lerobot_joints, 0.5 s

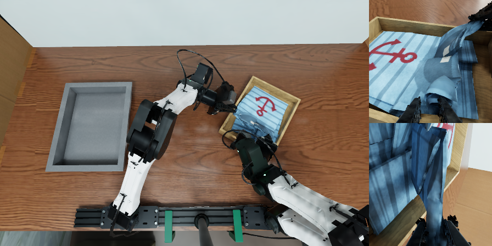R joints 32 73 15 7 53 -52, 267 -247 79, 72 -50 -48, 46 -18 87, 12. L joints -29 141 104 -25 67 62, 387 -135 80, -27 -90 -34, -95 30 -3, 12. Camera 64 35 799, 35 3 -94, 1 -100 -3
{"right_j1.pos": 31.5, "right_j2.pos": 72.9, "right_j3.pos": 14.8, "right_j4.pos": 6.7, "right_j5.pos": 52.8, "right_j6.pos": -51.5, "right_grip.pos": 13, "left_j1.pos": -29.0, "left_j2.pos": 141.4, "left_j3.pos": 103.8, "left_j4.pos": -25.2, "left_j5.pos": 67.0, "left_j6.pos": 62.4, "left_grip.pos": 13}

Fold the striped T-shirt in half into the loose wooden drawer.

{"right_j1.pos": 31.5, "right_j2.pos": 72.6, "right_j3.pos": 13.6, "right_j4.pos": 6.3, "right_j5.pos": 52.5, "right_j6.pos": -51.8, "right_grip.pos": 0, "left_j1.pos": -29.4, "left_j2.pos": 143.4, "left_j3.pos": 103.0, "left_j4.pos": -23.9, "left_j5.pos": 66.2, "left_j6.pos": 61.2, "left_grip.pos": 12}
